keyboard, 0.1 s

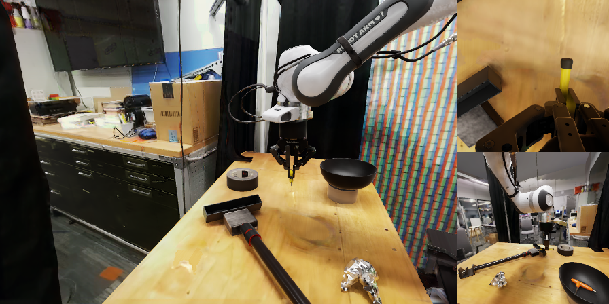R 176 291 637, 1 100 0, 97 -1 -24, 10. Camera 420, -1 32 95, 100 4 0

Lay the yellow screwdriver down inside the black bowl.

> d22 r5 w8 e3 x9
